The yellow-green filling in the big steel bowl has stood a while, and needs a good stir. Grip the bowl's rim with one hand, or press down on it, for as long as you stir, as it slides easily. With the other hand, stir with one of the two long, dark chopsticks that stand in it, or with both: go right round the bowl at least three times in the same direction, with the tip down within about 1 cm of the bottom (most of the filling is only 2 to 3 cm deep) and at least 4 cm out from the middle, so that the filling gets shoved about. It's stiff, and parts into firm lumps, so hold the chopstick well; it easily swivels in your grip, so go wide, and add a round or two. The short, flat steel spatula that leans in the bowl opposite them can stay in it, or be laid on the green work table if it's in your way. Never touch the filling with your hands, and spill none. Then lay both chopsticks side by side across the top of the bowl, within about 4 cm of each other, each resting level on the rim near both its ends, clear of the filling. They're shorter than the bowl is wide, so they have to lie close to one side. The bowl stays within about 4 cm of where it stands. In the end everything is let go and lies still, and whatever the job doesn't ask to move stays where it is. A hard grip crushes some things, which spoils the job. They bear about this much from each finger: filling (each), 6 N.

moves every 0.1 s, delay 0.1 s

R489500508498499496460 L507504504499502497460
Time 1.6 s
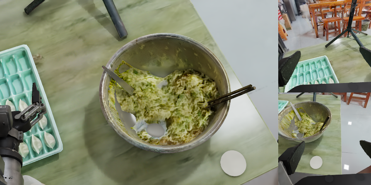C566 R576702322456557569584499554101e610664181 L430701346486526596599502514101e457695184

R478500516496499491460 L513508508499504494460
R459495526496496487460e604462578 L518512512499506491460e484500507
R450495531494495485460e648408646 L521515513498507489460e480499508
R449508525489490477460e634374705 L525519515497508488465
R449517522485487470471e581327759 L531520518497509486477
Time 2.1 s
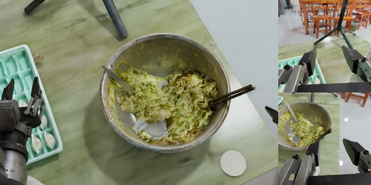C566 R567698333463563568584492554046e633659198 L437705350497529596599489506047e453695187

R461522518484482462486e505274772 L532522520497510485491e485502520
R482526518484480454500e440271744 L532522520498510485500e481500521
R503528523485479447500e392285703 L530524519497510486500
R510522530488476444500e357314662 L532524520497510485500
R506519532490473447500e338354625 L529522519497508486500
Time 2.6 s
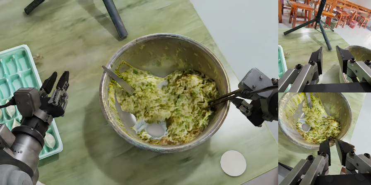C566 R548703338472586543561482577016e646603275 L457716359526531591591460488025e447697199

R497517531490470452500e333397592 L528523517497507488500e487499524
R493523526490472459500e346443564 L524521514498506491500e484497520
R493529522492476468500e366478540 L520522512498505494500
R498531515494484479500 L516517509499503496500
R505530511495489484500 L513513507499502497500
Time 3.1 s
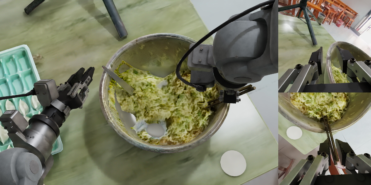C566 R547714347515596524509475596016e588567312 L469725366541529587581444481025e445697209

R504524508497493490500e450511507 L508509504e492498506
R502517506498496495500e459504501 L506506503e490497504
R505507504499499497500 L503505501
R503502503 L502502501
L499500501
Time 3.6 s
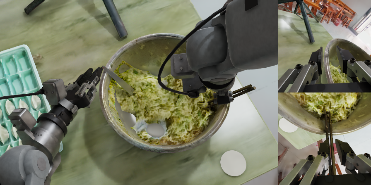C566 R548724350528594520493481598016e565571316 L473729368543528586579442480025e443696212

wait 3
R504508504501499500500 L504505505
R506516507 L509509510
R507521507e489514506 L514513514
R506522508500499500500e488515506 L515514516
R506516506 L512511512e498499514
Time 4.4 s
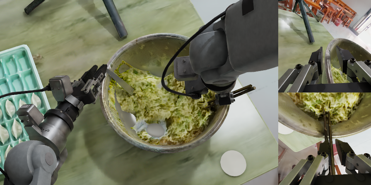C566 R550730352528594521492480598016e563575318 L476733372542528586579442480025e445697216

R505512503 L509507508e493497509
R501506502 L503504503
R501502501 L501502501
hold
hold
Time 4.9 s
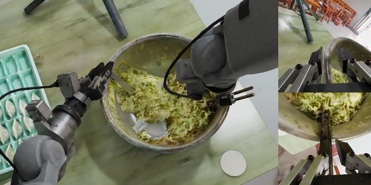C566 R551734353528594522492480598016e562579319 L479735375543528586579442480025e444696220

hold
hold
R501501498500500500484 L501499500500500500475
R501501496500500500484 L501499500500500500475
R500501496500500500492 L501500500500500500486
R500500497499500500495
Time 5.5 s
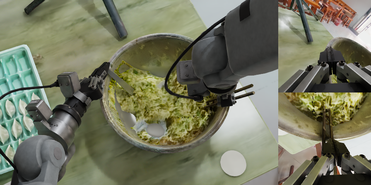C566 R552734353528593522492480598006e562579319 L479735375543528586579442480001e444696220

R500500498499500500495
R500500499500500500495
hold
hold
hold
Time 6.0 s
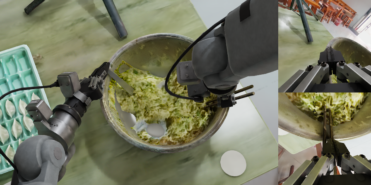C566 R552734353528594522491480598006e563578319 L479735375543528586579442480001e444696220

hold
R503492498 L496493501
R507484497 L492486502499499500500
R511474497 L487474506498497497500
R514469497 L486466508496495495500
R508468496501502503495 L482465511491490491500e498499504
R503469495501503507495 L480465513488486486500e503500509
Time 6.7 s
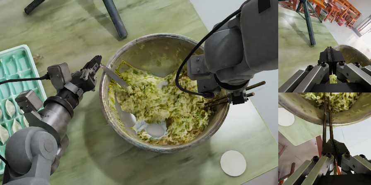C566 R556724350528594521493480598006e568569315 L473728377538534586577436491001e445696221

R489476494501505514495 L476472513484483483500
R478482494501507518495e532482486 L472479513481480480500
R464492491501509524495e535494492 L470480515480479479500e529499538
R456498491502510528495 L466481516480478479500e518492547
R453507484501511528495 L465492516480478480500
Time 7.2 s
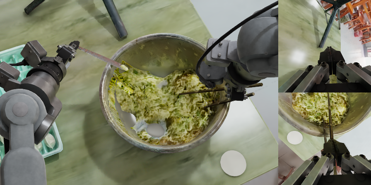C566 R547715348503597522509478597006e583561308 L462722382525554580551422537001e455697231

R451511480501511528495 L469505516481479480500
R452518474500510527495e542549515 L471527514482481481500e491481540
R455522471500510526495e535560517 L472542513483482482500e479480534
R454525469500509526495 L475558507485487488500
R455527468499509524495 L484560507489491490500
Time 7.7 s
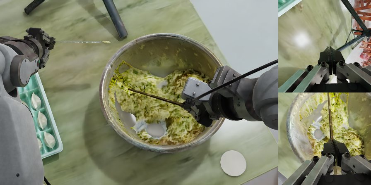C566 R520722339457584532541486590006e604584314 L445734389519575563501436577001e456689254

R462527472499507519495 L491560502493495494500
R467525478500506516495 L495556501497497497500e481492505
R478520486500504510495e494545507 L499548499e480494501
R487517490499502505495e496532503 L497541496
R492509499500501503495 L500523499
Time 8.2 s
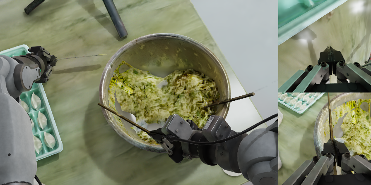C566 R504734328439569538552499585006e603610321 L442761390521579558491443581001e450684259

R496506500 L499512500
R497502502 L499502503
R497500502 L500498503e493498500
R497498502 L500497503e493499499
R498498502 L497498501
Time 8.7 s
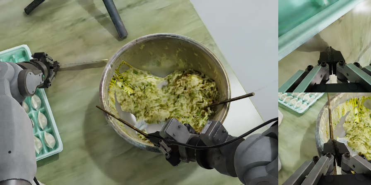C566 R503737328438568538553500585006e602614321 L442766390521579557491443582001e449683261

R498498502 L498497502
R498499501 L499497502
L499498502
L499498501
hold
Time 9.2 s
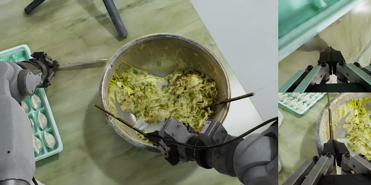C566 R502736328437568539553500585006e602614321 L441766390521579558491443582001e448683261

hold
hold
hold
R500500500500500500514 L500501500500500500530
R500500500500500500514 L500501500500500500530
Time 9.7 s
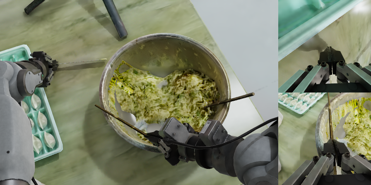C566 R502736328437568539553500585006e602614321 L441766390521579558491443582004e448683261

R500500500500500500512 L500500500500500500523
L501503497499501500507
L501505496
L501505496
L500504497
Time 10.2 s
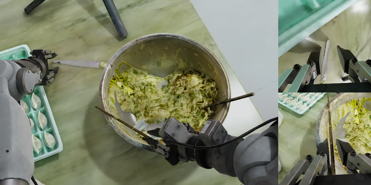C566 R502736328437568539553500585019e602614321 L441764391521578558491442581029e448683260

R502493500 L501495494
R503487500 L502486491
R509484501500499498500 L505473494504503501500
R514484502500498497500 L508462499509506503500
R521483508500496494500 L515462500516512505500e480511466
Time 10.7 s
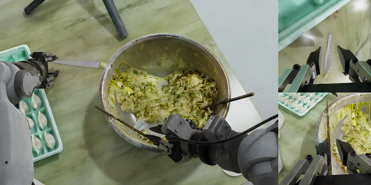C566 R504731329438568538552499586019e605608320 L443759387522578558495442581030e447686255

R527484511499494491500 L522464501521518506500e471507463
R534486519500493488500 L527473497524525509500
R540490522500491486500 L534473500528528509500
R543492525500490485500e517467481 L532477498528528509500
R545494529501491484500e514472483 L531479497527528509500e464481501
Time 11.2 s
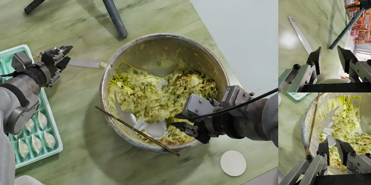C566 R520725334448581527537492593019e612591313 L456743387541552575529414543030e435688241

R541496527501493487500 L530480498527527510500e466474515
R538498523501493489500 L528481498527527512500
R536503518500495492500 L531486498523526515500
R532505516500497494500 L528489500520524519500
R526507510500499496500 L529490501517521522500
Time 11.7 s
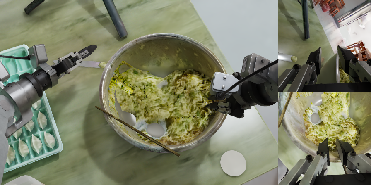C566 R539725344461590521522487597019e615581308 L472734384569529566554418479030e424678248

R519506507e511506495 L527494500514517524500
R514506503e512507496 L523494499510512520500
R510505502 L519494499507508515500
R505503500 L511493499504504507500
R504502499 L506493500
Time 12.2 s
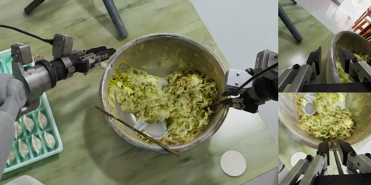C566 R546727347463591521521486597019e618582306 L481734383571541557569446452030e421672254

R502501499 L502495501
R502501499 L502496501
R502501499 L502496501
R502501499 L502496501
L502496501
L501497501
L501498501
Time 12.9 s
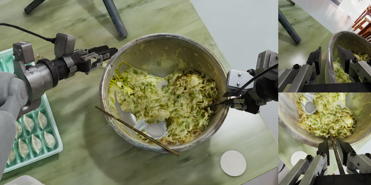C566 R547727347463591521521486597019e618583306 L482733383571541557569447451030e421672254

hold
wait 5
R504501502500498500500 L503505498
R508503504500495500500 L506509497
R512506505500496499500 L509516494
R514508504 L510520493
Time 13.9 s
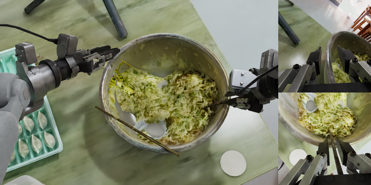C566 R548728347462591519517486598019e618583306 L483733383572540557569447451030e421672254

R511508501 L509519493
R509507500 L507515494
R505504499 L503509497
R502502499 L500505499
L499502499
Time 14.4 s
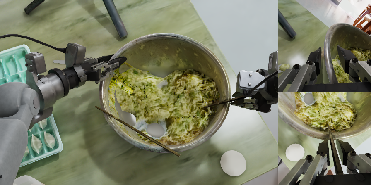C566 R553731348463591519516486598019e619584306 L487740381572541557569447451030e424675254

hold
hold
hold
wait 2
R500499500500499500481 L500501500500501500471
R500499500500499500481 L500501500500501500471
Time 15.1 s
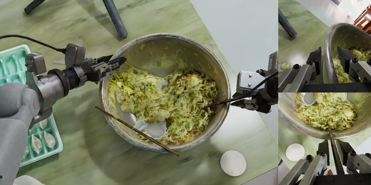C566 R553731348463591519516486598015e619584306 L487740381572541556569447451024e424675254

R500500501500500500490 L500499501500500500481
R500500501500500500495 L500499501500500500490
R500500500500500500495 L500499500500500500490
R500500500500500500495 L500499500500500500490
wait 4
R505489498
R511477495
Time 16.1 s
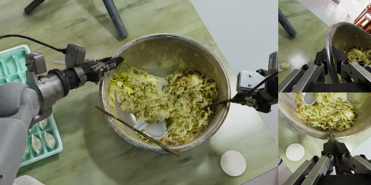C566 R553730348463591519515486598006e620583305 L487741381572541556569447451011e424674254

R513466493500498499495
R512460491500497498495
R494462494502491496495e502475482
R478469494502485493495e485477496
R451477495503477489495
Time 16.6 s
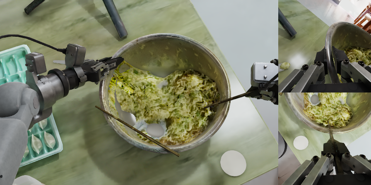C566 R557715345466592516508486599006e624572296 L487741381572541556569447451011e424674254

R435485497504472486495
R430496495503469485495
R434503496503468485495e421500528
R443513496503469485495e426511524
R449519497504471486495
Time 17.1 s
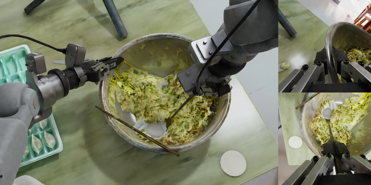C566 R526710343487599507451487586006e587565310 L487741381572541556569447451011e424674254

R464520497503477489495
R474517497502483492495e469521511
R489509500501492496495e493517509
R493503498
hold
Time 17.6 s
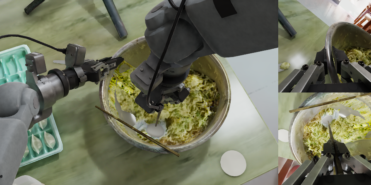C566 R512717342500600509425494566006e566572316 L487741381572541556569447451011e424674254

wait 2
R499508501501500499495
R499517502502501498495
R501520502e504523512
R504518503e513525513
R506511506500501499495
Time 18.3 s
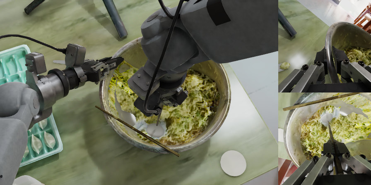C566 R513723343502599511425494566006e566577319 L487741381572541556569447451011e424674254

R509505511502500498495
R514502515503500497495e512508504
R518501514502500497495e516509504
R514501506500501498495
R515501502
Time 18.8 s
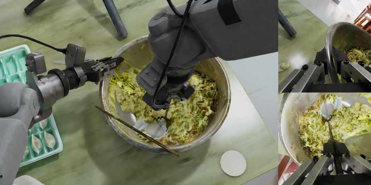C566 R518725348505599513425495566006e571582321 L487741381572541556569447451011e424674254

R513501494498501498495
R512501487497501498495
R510502486497500497495e511506502
R510503488497500497495e511508503
R510503501499501498495
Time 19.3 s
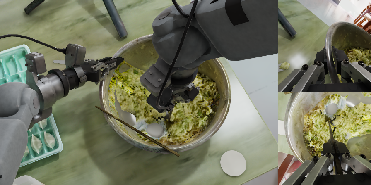C566 R520725346506599511425497566006e574582321 L487741381572541556569447451011e424674254

R511502513502501498495
R510502524504501498495
R511502528505501498495
R510502521504501498495
R508502511502501498495
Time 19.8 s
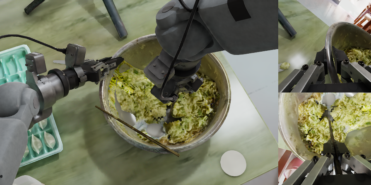C566 R523725353507599515425496566006e575584322 L487741381572541556569447451011e424674254

R510501502500500498495e507504501
R515501497499500497495e510503501
R508502502500501498495
R501503509502500499495
R497502519504501500495
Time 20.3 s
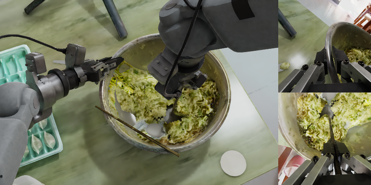C566 R525725355509598516425496566006e576585322 L487741381572541556569447451011e424674254

R495501524505501500495
R488501523506500501495
R482501521506500503495e496511504
R474501511504500504495e498513504
R471501500501501505495
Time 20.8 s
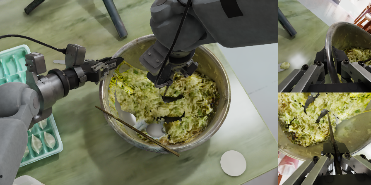C566 R519726366507597525426489566006e574588323 L487741381572542556569447451011e424674254

R471501488499499505495
R470500481498499505495
R472500474497498505495
R478499472496498504495
R487500472496499502495
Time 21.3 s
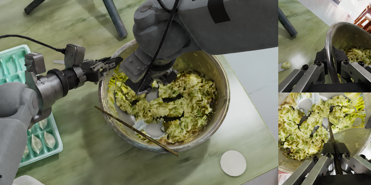C566 R507726359500597522426485566006e572591324 L487741381571542556569447451011e424674254

R492500473496499501495
R496500482497499501495e504503501
R499499493e504503501
hold
hold
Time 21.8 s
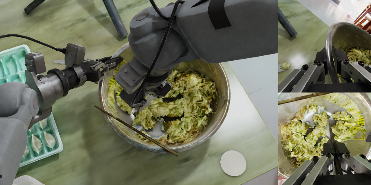C566 R504726351497598518426486566006e573592324 L487740381572541556569447451011e424674254

hold
R504500503504501496495
R509500508509502491495
R511500499505500493495
R514500491499499497495
R517500489497500497495
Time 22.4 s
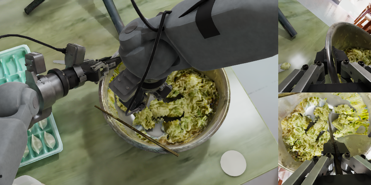C566 R507726351505597524426488566006e569590324 L487740381572541556569447451011e424674254

R516500487496500497495
R519500489497503497495
R524500494498506497495
R526500499498508497495
R525499502499510497495
